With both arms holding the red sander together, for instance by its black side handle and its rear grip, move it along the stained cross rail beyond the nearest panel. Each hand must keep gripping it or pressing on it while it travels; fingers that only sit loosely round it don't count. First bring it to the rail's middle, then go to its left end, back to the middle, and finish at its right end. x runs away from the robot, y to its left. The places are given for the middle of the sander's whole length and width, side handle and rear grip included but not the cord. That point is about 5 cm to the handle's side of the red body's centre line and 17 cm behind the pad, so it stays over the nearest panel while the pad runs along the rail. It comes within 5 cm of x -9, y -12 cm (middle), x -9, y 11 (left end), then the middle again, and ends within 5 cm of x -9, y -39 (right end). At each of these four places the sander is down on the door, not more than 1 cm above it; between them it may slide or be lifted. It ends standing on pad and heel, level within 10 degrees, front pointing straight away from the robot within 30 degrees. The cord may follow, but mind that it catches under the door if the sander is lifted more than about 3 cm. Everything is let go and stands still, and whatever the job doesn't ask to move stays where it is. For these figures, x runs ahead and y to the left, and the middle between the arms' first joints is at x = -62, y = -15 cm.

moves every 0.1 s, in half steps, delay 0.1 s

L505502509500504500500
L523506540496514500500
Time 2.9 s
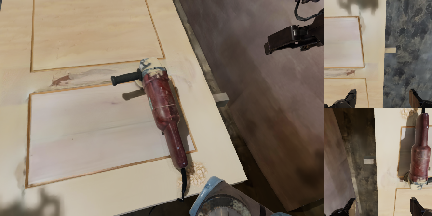C558 R579588347490588547402501478088 L389588299489586549403500477087

L552516582494530503500
L589528634490548503500
L629546684488566503500
L670570725486584504500
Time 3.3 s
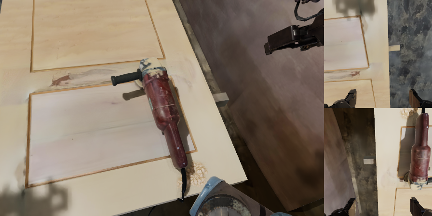C558 R579588347490588547402501478088 L394590308493588548401499488087

L643562684490570503500
L671586701490580503500
L628568644494558503500
L665598667492572503500
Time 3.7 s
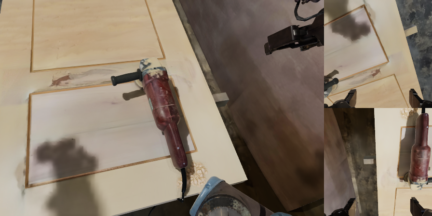C558 R579588347490588547402501478088 L413598332506590543402497520087

L703632683492584501500
L671612649494570501500
L704646657496580498500
L652612611498558498500
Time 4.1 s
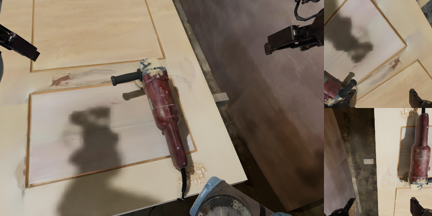C558 R579588347490588547402501478088 L436613354519592535414498552087

L681642615498568498500
L701666613500576498500
L666638589500562498500
L675654582500566496500
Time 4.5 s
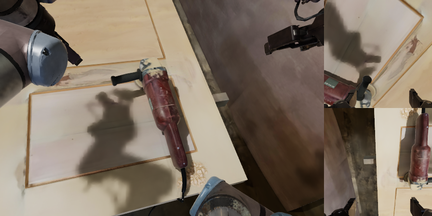C558 R579588347490588547402501478088 L455627366528592529430499571087

L667656566502562496500
L656650554501558494500
L628624539502546496500
L587586524502532496500
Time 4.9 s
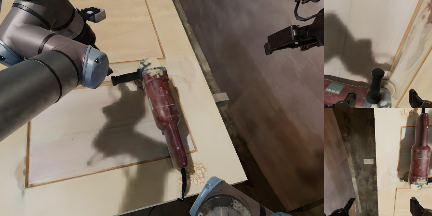C558 R579588347490588547402501478088 L477648375536591519453500588087

L552550514500518498500
L527526507500510498500
L513512505
L506504503
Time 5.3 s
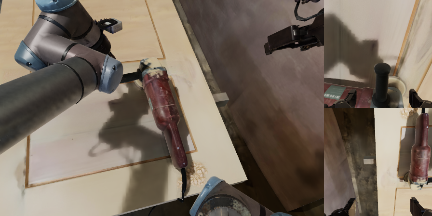C558 R579588347490588547402501478088 L483654376539591517460500591087

L504502502
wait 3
R492512501
R472542499498498500500
R439588495494496501500
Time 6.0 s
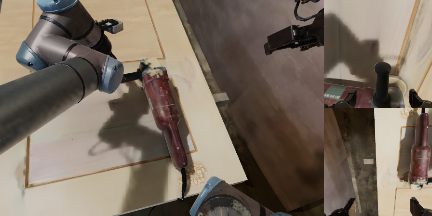C558 R579588347490588547402500478088 L483654377539591516460500592087

R399642484492494501500
R363692466490492499500
R383664468492494499500
R364690444494492499500
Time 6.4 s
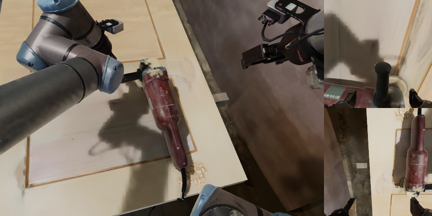C558 R566606345489590543403499476088 L483654377539591516460500592087

R353712417494492499500
R382672428496494498500
R375690400496492498500
R381694379498492498500
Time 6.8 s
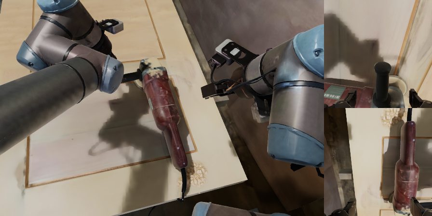C558 R552626338488590541404499473088 L483654377539591516460500592087

R407652398
R416652387
R433634391502496500500
R448610405
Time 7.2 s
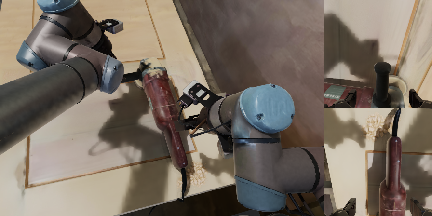C558 R540646325487591540405500470088 L483654377539591516460500592087

R468576431
R481546456
R491524477
R497512488
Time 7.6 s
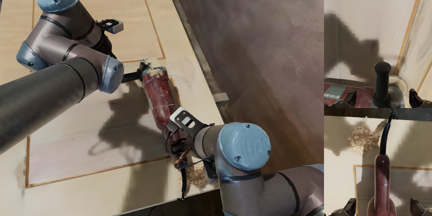C558 R535657316487591540405500469088 L483654377539591516460500592087

R499506494
R500502498
hold
hold
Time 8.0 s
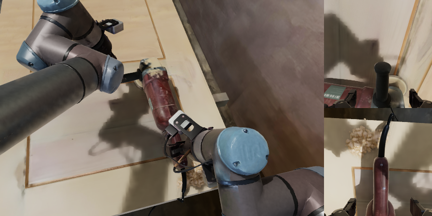C558 R535658315487591540405500469088 L483654377539591516460500592087

hold
R498510504 L504508503
R497522510 L509518507
R497528512 L511522509
R496534517500500500495 L515530510500500500494
R496538517500500500495 L517532510500500500494
R496540519500500500495 L517534510500500500494
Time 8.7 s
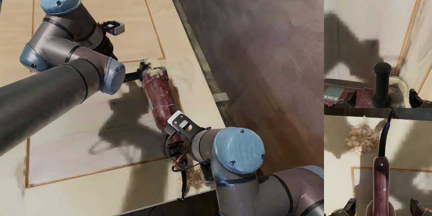C558 R534660316487590541405500469088 L484656377539591516461501592087

R496540517 L517534510
R496538517 L517532510
R496534515 L517530508
R497526512 L513524507
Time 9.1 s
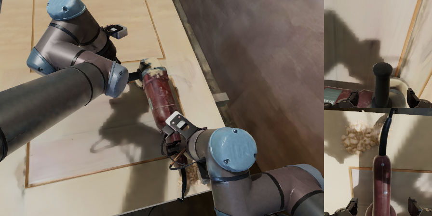C558 R534665319487590541405500469083 L486660378539591516461501592082

R497524510498500500484 L511522507502500500479
R497522510498500500484 L511520507502500500480
R497522508498500500484 L509520505500500500479
R497522508 L508520503
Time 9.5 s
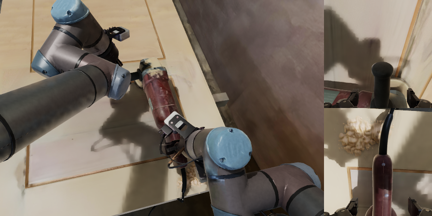C558 R533668320487591540405500469075 L488663379539591517461500592076

R499520508 L508520503500500500491
R499520508 L508518503
R499518506 L508516503
R499516506 L506516503
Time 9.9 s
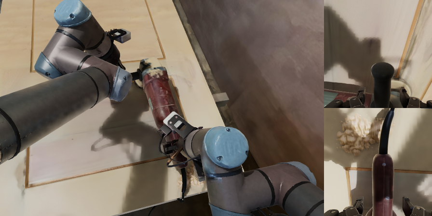C558 R533670321487591540405500469067 L489665380539591517461500592061

R499514506 L506516501
R498514504 L504514502
R498512504 L504514502
R498510504 L504512502
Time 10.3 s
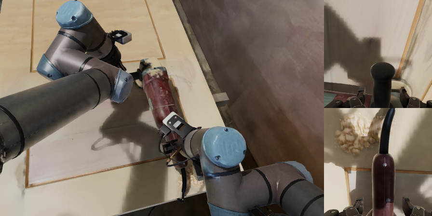C558 R533672322487591540405500469067 L489666380539590517461500592061

R498508504 L504510502
R498508502500500500493 L504510502500500500492
R498508502500500500493 L504510502500500500492
R498508502500500500493 L504510502500500500492
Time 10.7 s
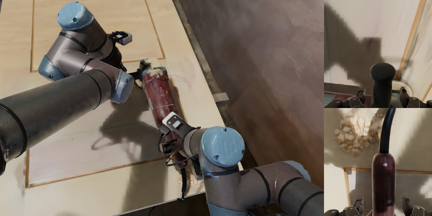C558 R533673322487591540405500469067 L490667380539590517461500592061

R498508502 L502508502
R498508502 L502508502
R500508502 L502508502
R500510502 L502506502
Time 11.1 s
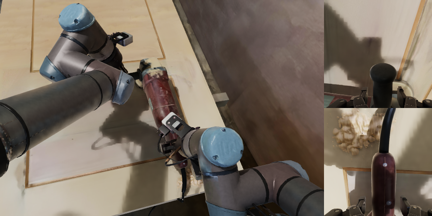C558 R533674323487591540405500469060 L490668380539590517461500592053

R500510502 L504506502
R500510504 L504506502
R500506502 L502504502
R500504502
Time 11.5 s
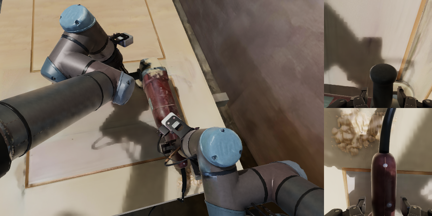C558 R532675323487591540405500469060 L490669380539591517461500592053

hold
hold
hold
hold
R500500500500500500460 L500498500500500500460
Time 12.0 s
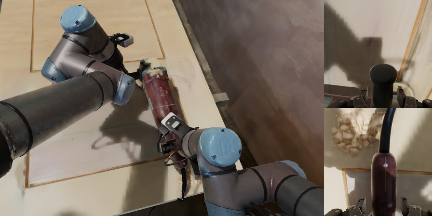C558 R532675323487591540405500469060 L490669380539591517461500592053

R500496500500500500460 L500498500500500500460
R500496500500500500460 L500496500500500500460
R500496500
R500494500500500500460 L500496498500500500460
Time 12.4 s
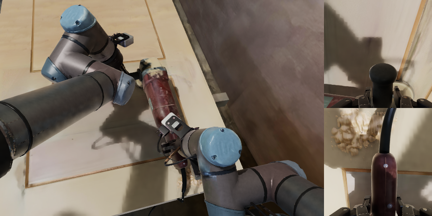C558 R532675323487591540405500469042 L491669380539590517461500592037

R500494502500500500461 L498496500500498502468
R500494502502500498461 L498494500500498500468
R498494502502500498461 L498494500500498500468
R500492502 L498490500
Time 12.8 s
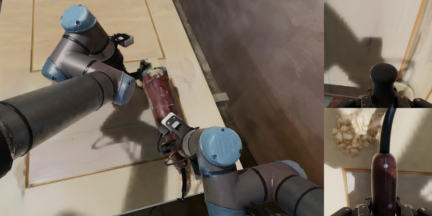C558 R533675323487591540405500469040 L491669380539591517460500592033

R498492502502500496490 L498488500502500498490
R500490502 L500484500502500496490
R500488502503500494490 L500482502503500494490
R500488504503500494490 L500478502503500492490
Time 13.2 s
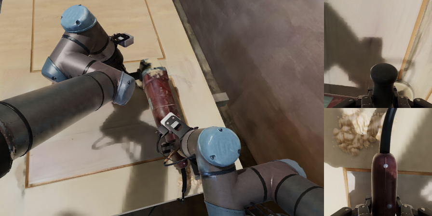C558 R533674323488591540405501469040 L491669380539591516460501592033

R500488504503500494490 L500478502503500494490
R500490504 L500480502503500494490
R500492502 L500482502
R500494502 L500484502
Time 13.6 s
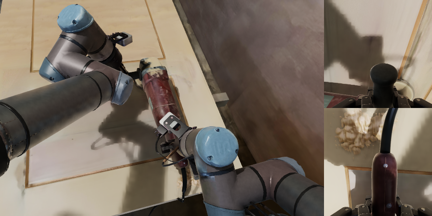C558 R533673323490591541405504469040 L491668380541589517460501592033

R500496502 L500486502
R498496502 L500486502
L500488502
L500490502
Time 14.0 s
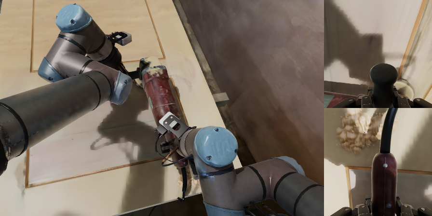C558 R533673323491591541405504469040 L490667380542589517460501592033

L502494502
hold
hold
hold
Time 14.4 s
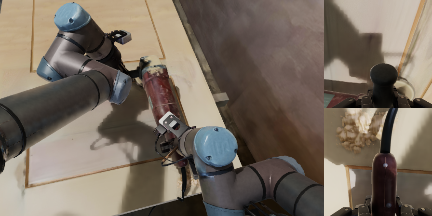C558 R532673323491591541405504469040 L491666381543589518460501592033

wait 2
R498500502 L498504500
R494500503 L494504501
R489500505 L488502503
R483500506 L483502506
R473500509 L473504507
R465500512 L465504510
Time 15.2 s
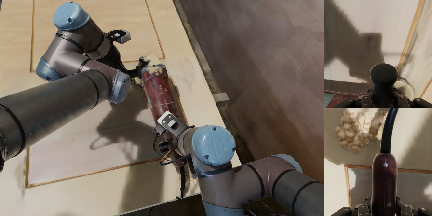C558 R531673324491591541405505469040 L489666381543589518460500592033

R459500513 L459506511
R455500513 L455508511
R453500514 L453508514
R455500513 L455508511
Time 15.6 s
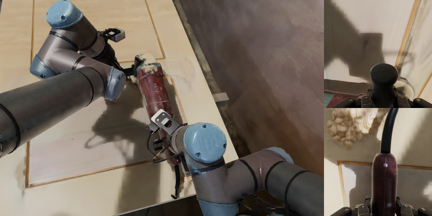C558 R526673325491591541405505469040 L484666383543589518460500592033

R455500513 L455508511
R455500511 L453508510
R453500512 L453508510
R453500512 L451510508
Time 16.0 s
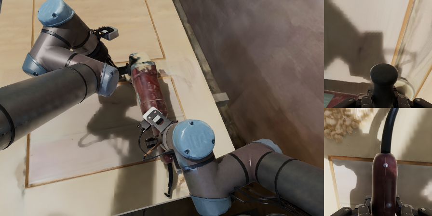C558 R521673326491591541405505469040 L479666384543588518460500592033

R451500512 L451510508
R455500509 L453510508
R455500509 L452510506
R453500508 L452508504
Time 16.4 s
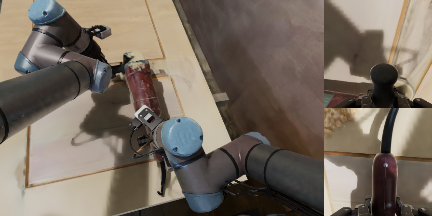C558 R516673327491591541405505469040 L474667385543588518460500592033

R452500506 L450508502
R450500506 L450508502
R450500506 L448508502
R454500505 L452508502
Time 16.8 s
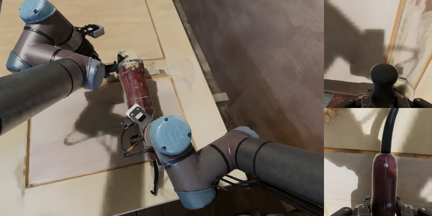C558 R510674328491591541405505469040 L468667386543588518460500592033

R454498504 L452508500
R454498502 L451508496
R452498500 L449506496
R451498498 L449506494
